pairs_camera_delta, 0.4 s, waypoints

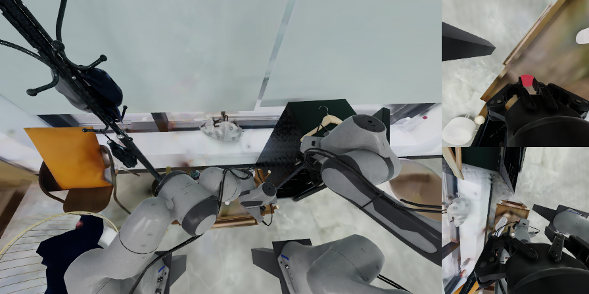R 352 114 686, -4 51 86, 32 82 -47, 87. L 206 370 1021, -5 51 86, -71 -62 33, 32. Camera 1737, 4 -51 -86

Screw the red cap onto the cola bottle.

R: position x=+0 y=+0 z=+0 rotation rx=-0.1 ry=+0.2 rz=+0.0 grip=+1 | L: position x=+1 y=-1 z=+0 rotation rx=+0.0 ry=+0.2 rz=-0.2 grip=-31
